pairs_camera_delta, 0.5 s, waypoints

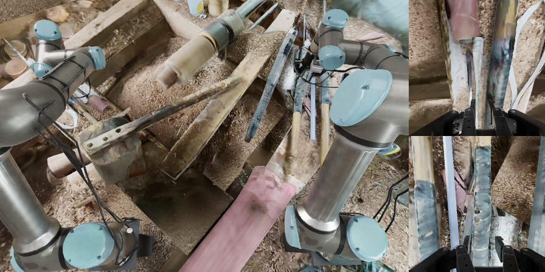R 443 -261 1091, 2 41 91, -97 -22 12, 46. L -622 -258 1093, -32 31 89, -62 65 -45, 23. Camera 968, -2 -42 -91

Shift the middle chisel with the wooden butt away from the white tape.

R: position x=+0 y=+12 z=+26 grip=+1 | L: rotation rx=+0.1 ry=+0.0 rz=+0.0 grip=-1
